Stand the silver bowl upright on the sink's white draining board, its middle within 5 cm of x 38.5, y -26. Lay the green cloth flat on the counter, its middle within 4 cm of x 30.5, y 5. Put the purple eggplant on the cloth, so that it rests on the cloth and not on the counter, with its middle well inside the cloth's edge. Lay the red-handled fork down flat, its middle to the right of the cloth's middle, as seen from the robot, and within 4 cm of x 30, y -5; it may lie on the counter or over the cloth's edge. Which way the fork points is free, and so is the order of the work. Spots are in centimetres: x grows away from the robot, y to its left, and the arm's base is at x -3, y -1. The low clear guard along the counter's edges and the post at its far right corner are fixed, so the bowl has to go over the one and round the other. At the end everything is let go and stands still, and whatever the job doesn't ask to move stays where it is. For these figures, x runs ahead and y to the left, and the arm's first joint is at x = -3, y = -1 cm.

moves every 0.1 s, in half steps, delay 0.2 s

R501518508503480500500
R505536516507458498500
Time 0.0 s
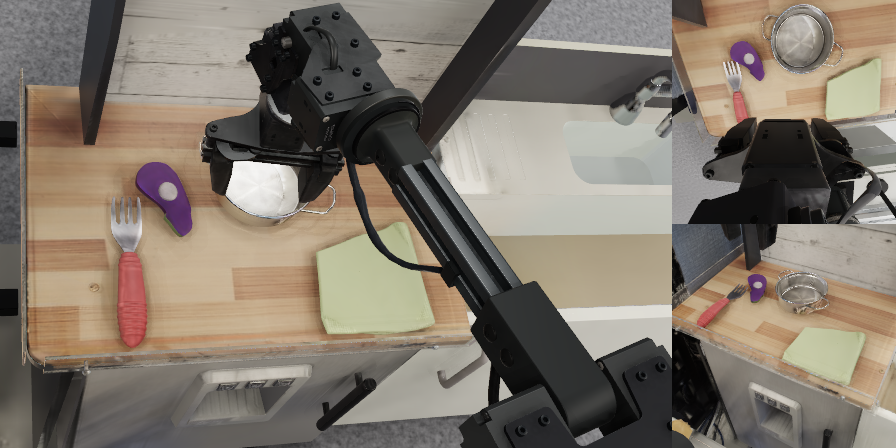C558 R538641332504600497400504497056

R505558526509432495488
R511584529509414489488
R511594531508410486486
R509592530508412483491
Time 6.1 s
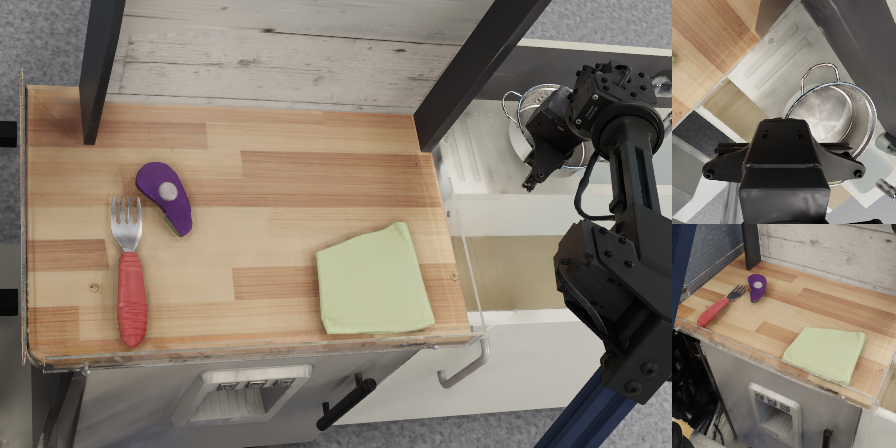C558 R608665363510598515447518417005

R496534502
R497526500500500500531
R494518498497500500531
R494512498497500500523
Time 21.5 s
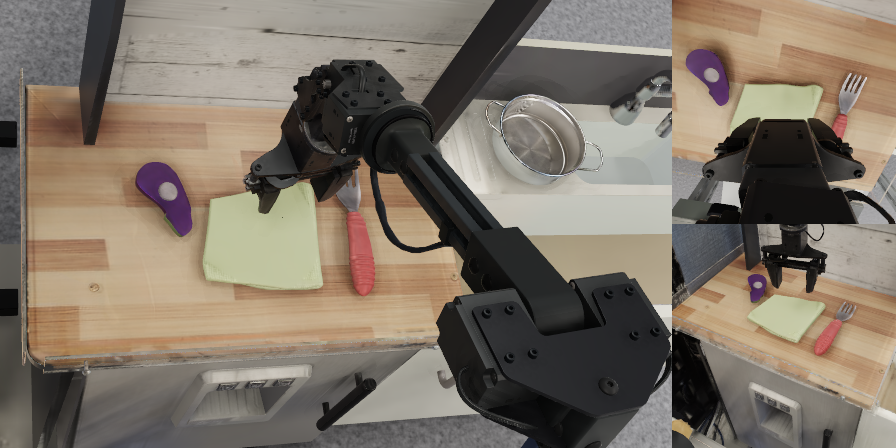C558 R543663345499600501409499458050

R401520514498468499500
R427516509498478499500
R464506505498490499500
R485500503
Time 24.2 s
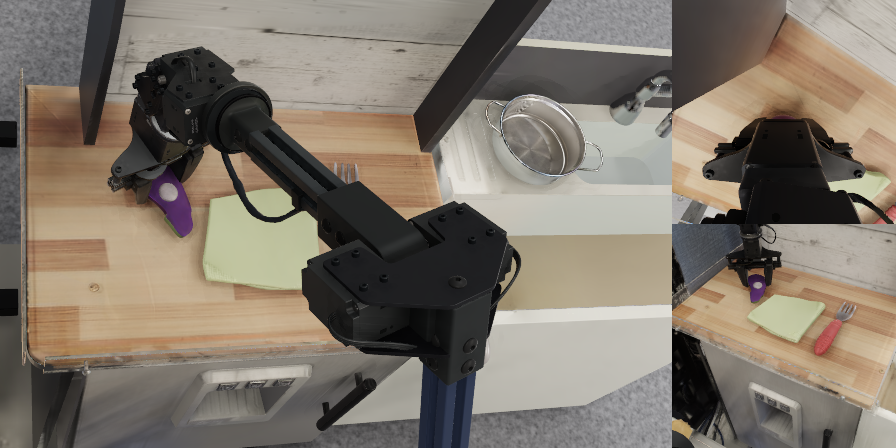C558 R522674348500600499421499438036

R514452498
R506476502
R503488502
R502490501
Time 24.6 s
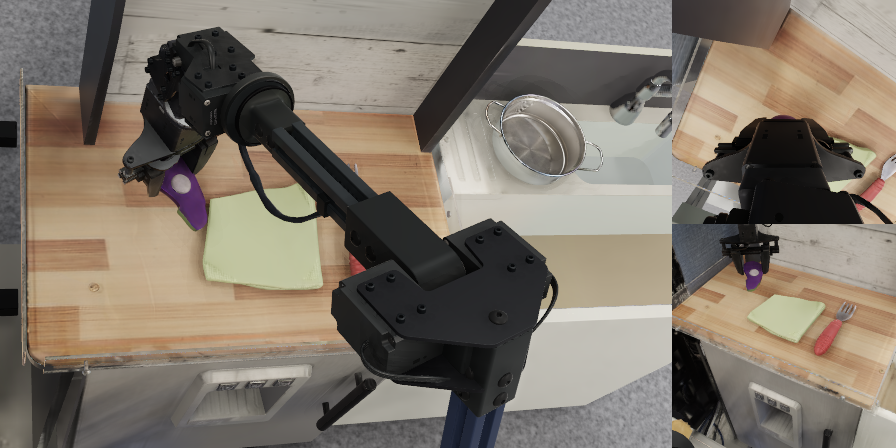C558 R523666346499600500423499437036

R503490502
R502490501
R500490503
R502494501
R500496503
hold
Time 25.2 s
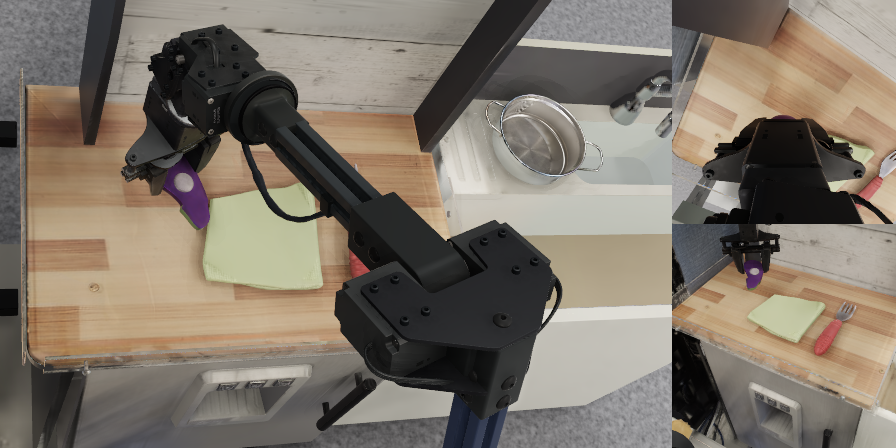C558 R524665346499600500422499437036

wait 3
R522504497
R544504496
R579506493
R602510493
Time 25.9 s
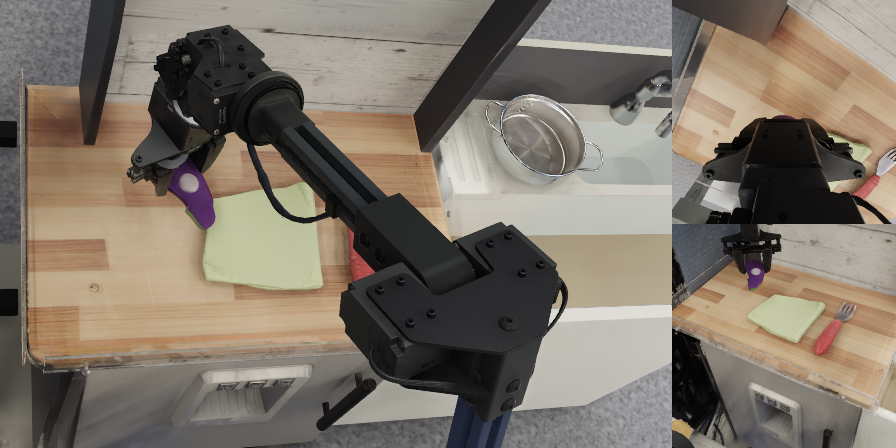C558 R527665345499600499423499436036

R578528495
R542546498500506500490
R514544498
R502536497
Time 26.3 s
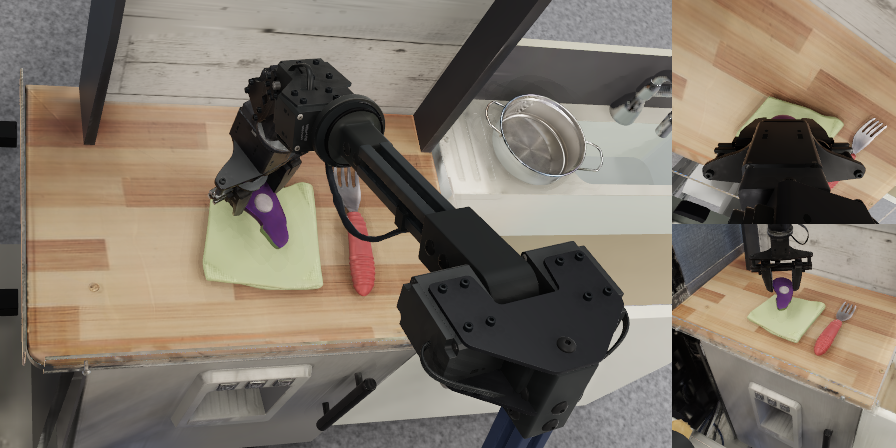C558 R543669346499600502421500439036

R498526496497500500519
R498518493497500500519
R499512494497500500516
R498512496
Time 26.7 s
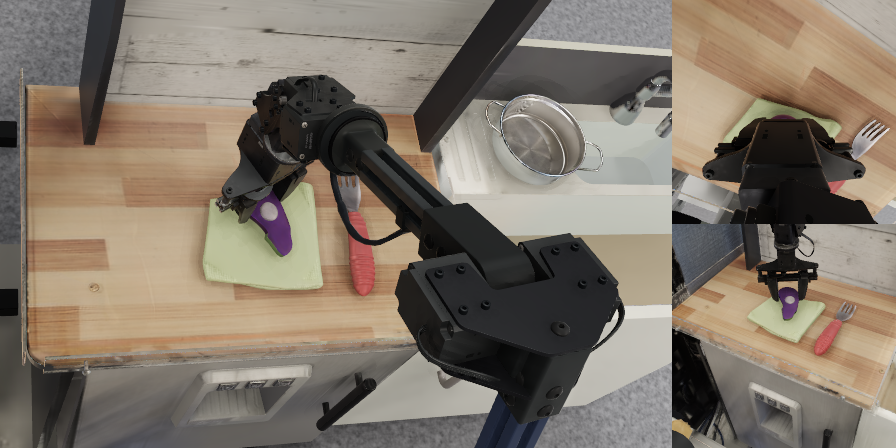C558 R543672346499600502421500438051

R497510498
R498510496
R498508496
R497504498
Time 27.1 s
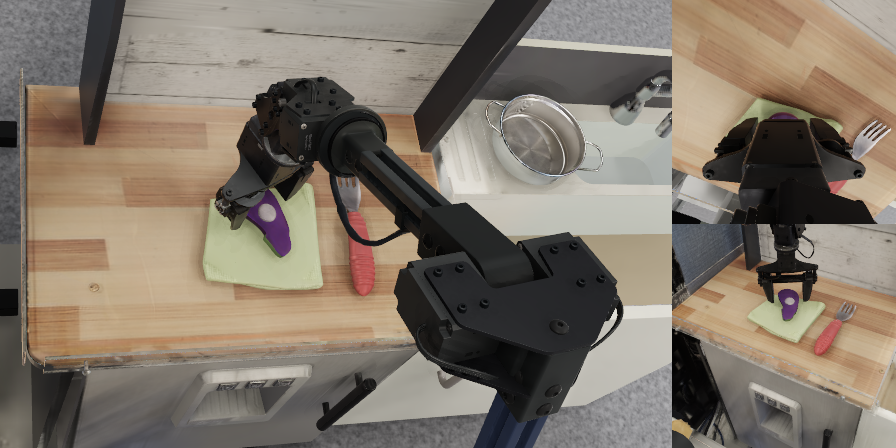C558 R543673346499600501421500438053

hold
hold
hold
hold
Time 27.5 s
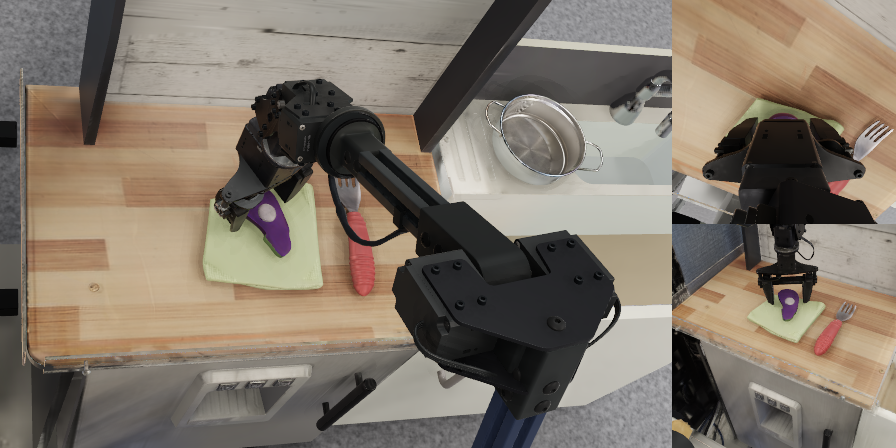C558 R544673346499600501421500438053

R500468500
R500438500
R505408484
R509386469506500502500
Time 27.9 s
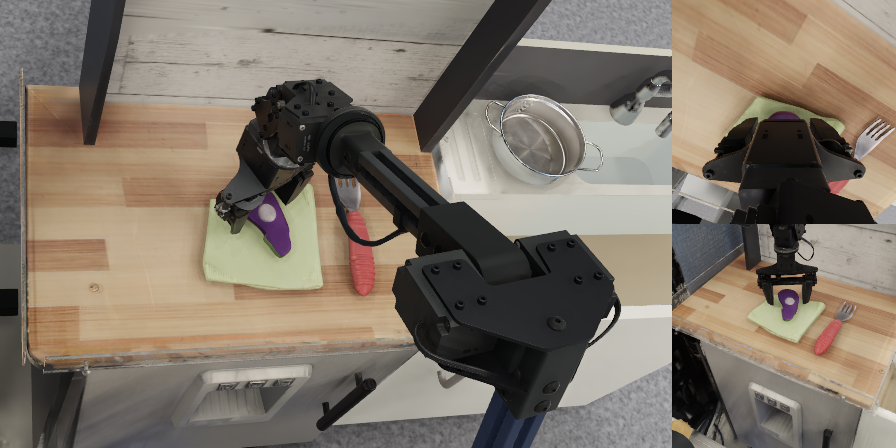C558 R544671343500600497421498438053

R510394467509500502500
R511418466507500501500
R507456478
R503478492
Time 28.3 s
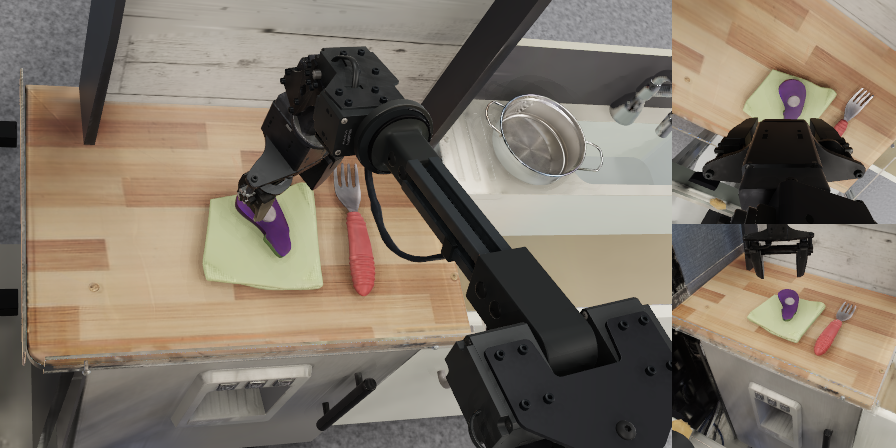C558 R545653338499600500422499438053

R501490498
R501492498
R501492498
R501492498
R501494498
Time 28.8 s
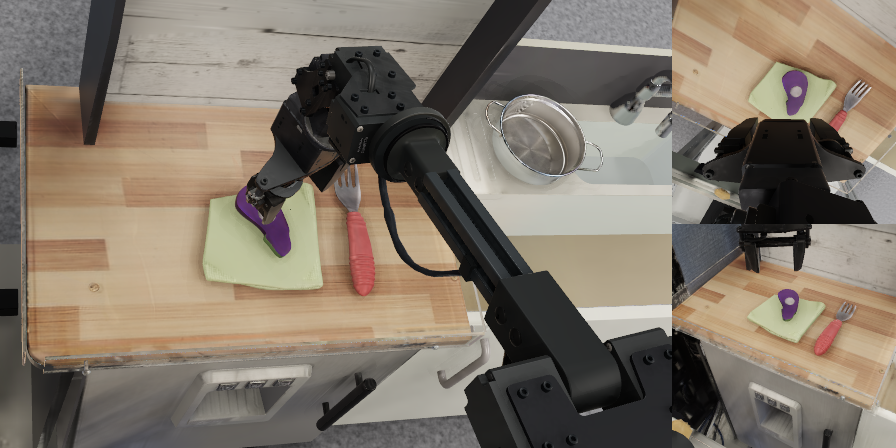C558 R545652337498600500422499438053

R500496500
hold
hold
hold
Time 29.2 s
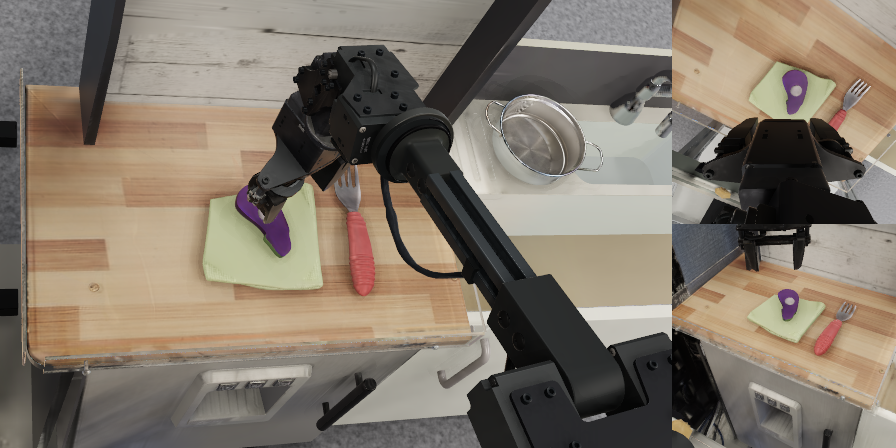C558 R545651337498600501422499438053

hold
hold
hold
hold
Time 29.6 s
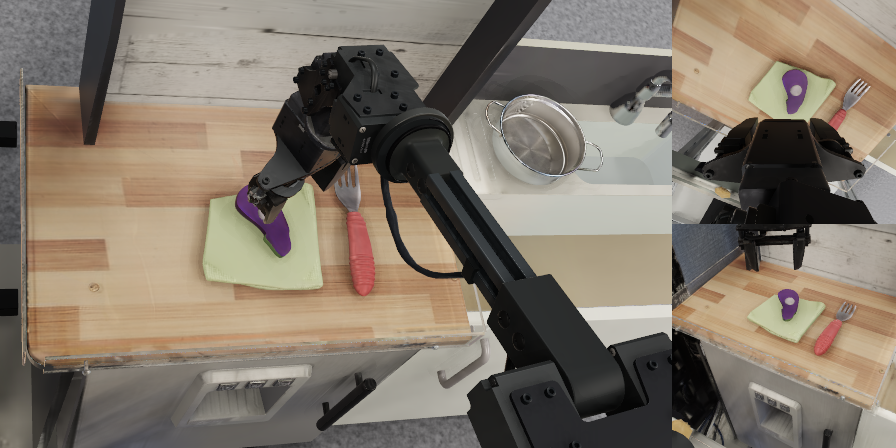C558 R545651337498600501422499438053

hold
hold
hold
hold
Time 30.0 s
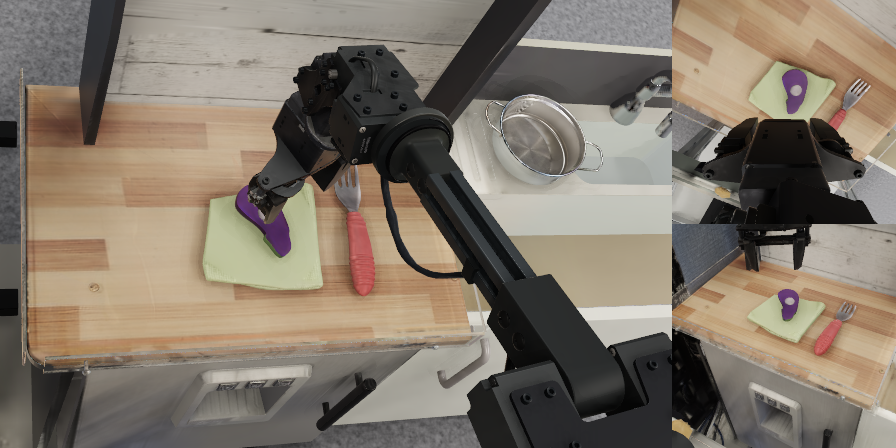C558 R546651337498600501422499438053

hold
hold
hold
hold
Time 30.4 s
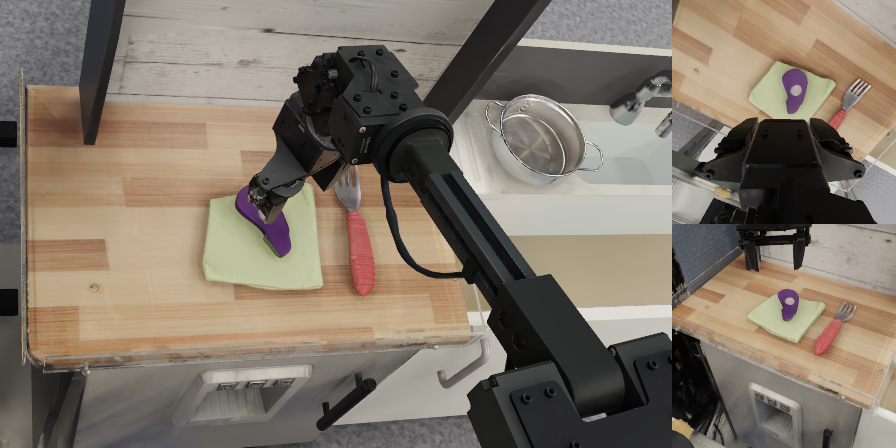C558 R546651337498600501422499438053

done
